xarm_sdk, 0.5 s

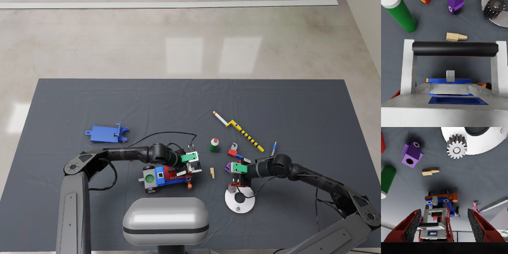R 359 -235 161, 11 61 -78, -99 12 -4, 74. L 417 -50 123, 8 -50 -86, -99 -16 0, 82. Camera 65 -30 1208, 45 -3 -89, -3 -100 2
right.set_servo_cartesian([358.7, -234.8, 160.9, -176.8, 38.4, -95.0])
right.set_gripper_position(647)
left.set_servo_cartesian([417.2, -50.3, 123.2, -179.7, -30.5, -81.1])
left.set_gripper_position(714)

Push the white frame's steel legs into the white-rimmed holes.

right.set_servo_cartesian([358.6, -234.9, 161.0, -176.8, 38.4, -95.0])
right.set_gripper_position(653)
left.set_servo_cartesian([416.3, -45.7, 117.4, -179.5, -30.0, -81.1])
left.set_gripper_position(360)
